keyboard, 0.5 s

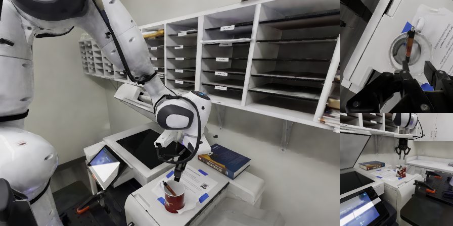R 28 459 539, -21 98 6, 33 1 95, 30. Camera 616, 0 34 94, 100 1 0

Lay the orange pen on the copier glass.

> d4 f4 s5 e1 j2
